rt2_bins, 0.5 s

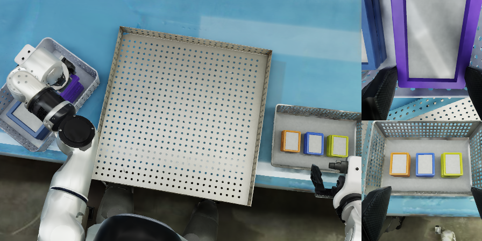R 270 -340 140, 61 12 -78, 16 -99 -3, 85. L 318 307 89, 7 11 -99, 93 -37 2, 65. Camera 135 -35 966, 19 5 -98, 25 -97 0

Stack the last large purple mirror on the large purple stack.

0 128 128 128 128 128 128 0 126 128 127 124 129 131 100
